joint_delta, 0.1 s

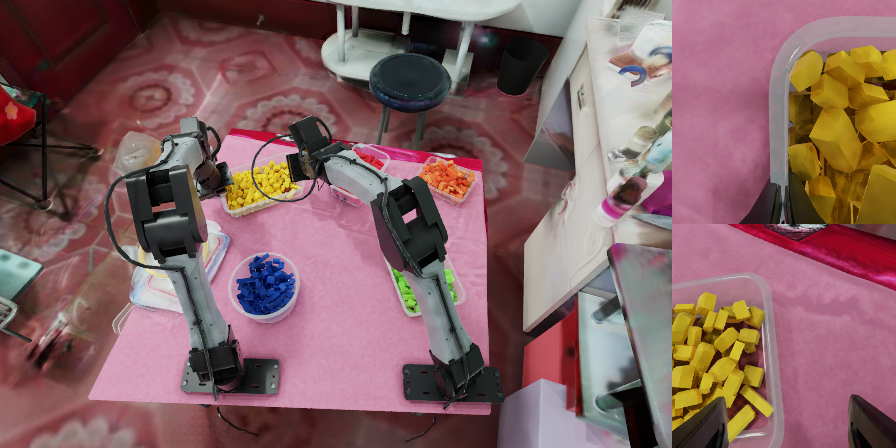R joints 35 132 109 -26 6 16, 504 107 93, 60 30 -75, 33 -94 -11, 61. L joints 14 123 94 -49 4 -11, 450 333 40, 23 0 -97, 41 -90 10, 4. Camera -153 -13 860, 53 4 -85, 4 -100 -2

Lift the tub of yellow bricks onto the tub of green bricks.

R508563562528503499499 L511514522492515538496
